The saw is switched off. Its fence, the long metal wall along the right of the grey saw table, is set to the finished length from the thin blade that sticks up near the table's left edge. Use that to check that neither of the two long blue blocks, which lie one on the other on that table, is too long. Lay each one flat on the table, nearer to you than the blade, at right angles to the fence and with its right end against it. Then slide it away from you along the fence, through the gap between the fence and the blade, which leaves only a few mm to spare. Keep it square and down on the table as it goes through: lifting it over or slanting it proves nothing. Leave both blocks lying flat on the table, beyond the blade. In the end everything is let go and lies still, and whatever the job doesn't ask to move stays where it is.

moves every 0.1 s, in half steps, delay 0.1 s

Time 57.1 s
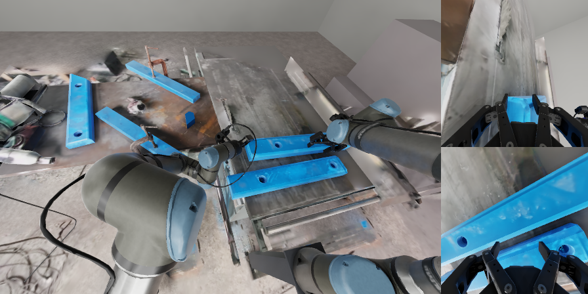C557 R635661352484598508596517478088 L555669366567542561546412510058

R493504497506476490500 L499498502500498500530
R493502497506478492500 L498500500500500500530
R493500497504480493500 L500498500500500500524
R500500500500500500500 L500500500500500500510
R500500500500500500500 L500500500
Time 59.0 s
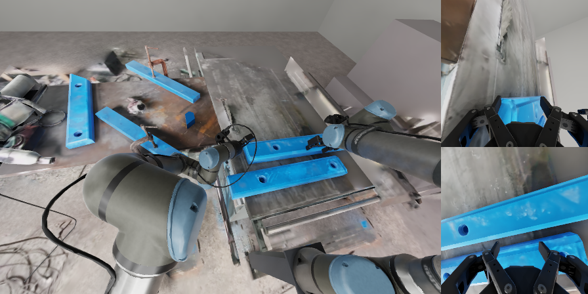C557 R634663351490599510599510498088 L555670366567543561546412511088

R498518492505470488500 L477488499
R499518494505470488500 L477480499
R498518492505470486500 L479476499
R499524494502480491500 L479472499
R500528498501492496500 L482474500
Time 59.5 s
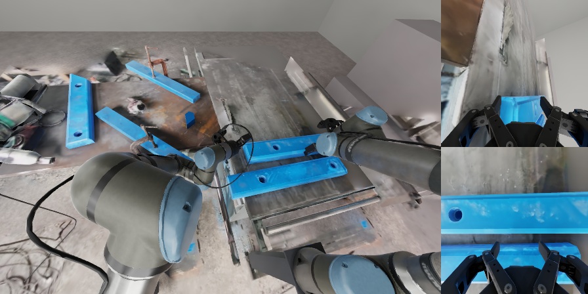C557 R634667349497599513598501521088 L551668365567543561546412511088

R500528500 L486478501
R500528500 L490482500502502501500
R500530500 L489484498503506505500
R500536500 L489484496504510507500
R500536498 L489484496504510507500
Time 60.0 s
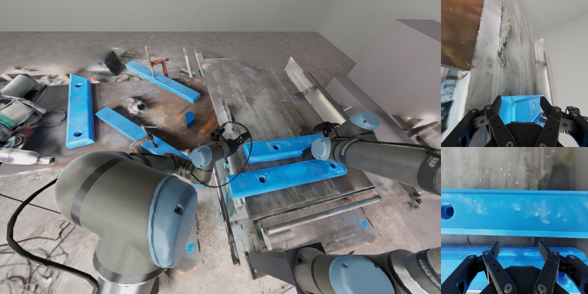C557 R634673349497599513597500523088 L548665364568543560548413509088

R500532500 L491484498503508505500
R500524502 L488482493504512509500
R501518504 L482480486505516511500
R500512502 L485482487504514509500
R499508504 L485484487506512509500
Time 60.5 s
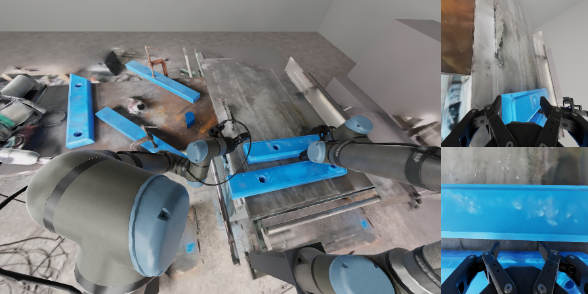C557 R633678349497599513597500523088 L546662361570547554555416502088

R499504504 L486486483507514511500
R499504504 L486488485507514511500
R499502506 L488488484505514511500
R498502509 L486488483505516511500
R499500506 L486488485504512509500
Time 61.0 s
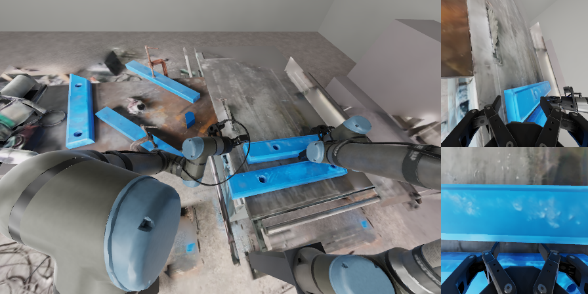C557 R633679350497599513597500523088 L543660357572551548561421492088

R499502506 L486490483506514509500
R500502508502500501500 L485492481507516511500
R500502508 L488490482505514511500
R498500511 L488490482505512511500
R498502511 L487492480505514511500
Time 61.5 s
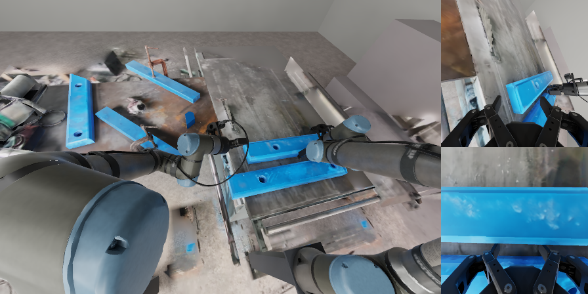C557 R633679352497599514597500523088 L541659353572555541566427482088

R498502511 L489492480506514509500
R499502513 L488492482504514509500
R499500515 L487494478507516511500
R499500515 L488494482505514511500
R497500515 L488494482507514511500
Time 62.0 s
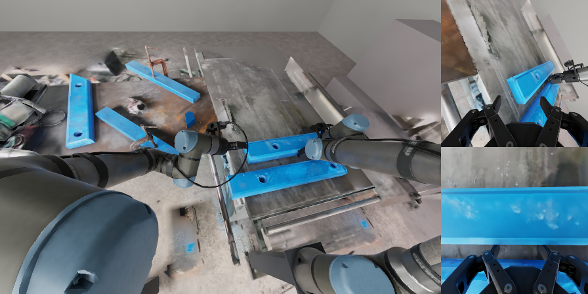C557 R633679354497599514597500523088 L538658348572560535569434471088

R498500517502500501500 L487494480505514511500
R498500517 L490494482506514509500
R498502519 L488494482504514509500
R497500523 L487494480505516511500
R498500519502500500500 L488494482505512511500
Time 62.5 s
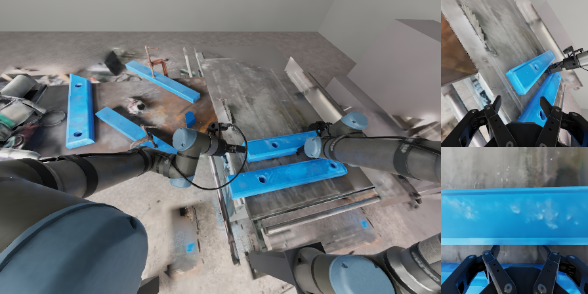C557 R632679357496599515597500523088 L536658343571564529570440462088

R498500519 L488496482507512511500
R497502521504500499500 L487498478507514511500
R497502521 L491496480504514509500
R496500519 L492496481505514511467
R499500523 L489496478505516513468
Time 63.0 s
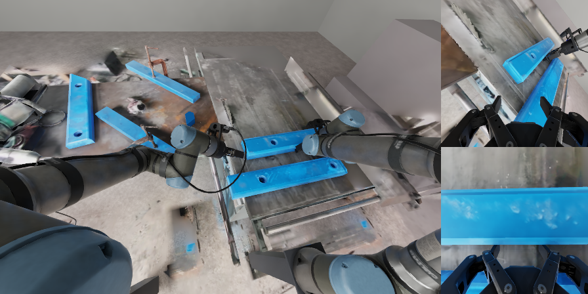C557 R632679361497599517597499524088 L534658338568569524570448452088

R498500519502500501500 L492494481507514511468
R498502519 L493496477504514509484
R497502521 L492498475507516511500
R498502519 L493498477504514509500
R496500519502500501500 L493498479507514511500
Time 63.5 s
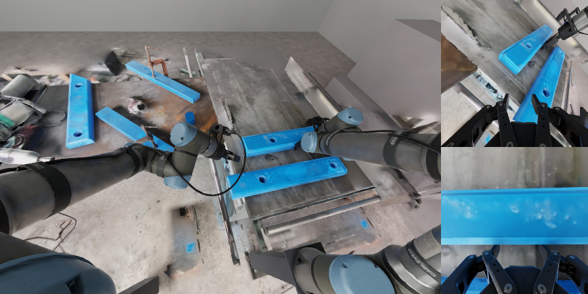C557 R631679366496598518597500524088 L531658333564575519568456442055

R496500519 L493498477505516511500
R497500521 L495496479507516511500
R499500521 L494498477504514509500
R497502521502502500500 L492500475505516511500
R498502519 L493498477505514511500
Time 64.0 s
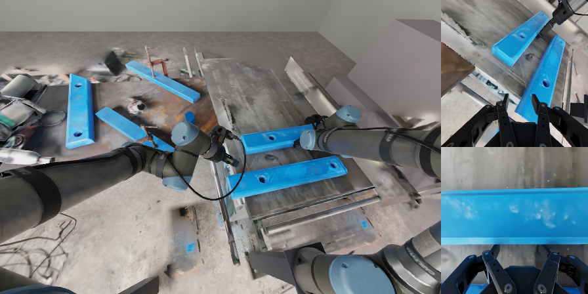C557 R631679369495598519597500524088 L529658329560579515565463433055

R497502521 L493498479505514511500
R499500523502500501500 L493498477507516511500
R499500521 L493498479504514509500
R498500519 L493498477507514511500
R497502521 L492500475505516513500
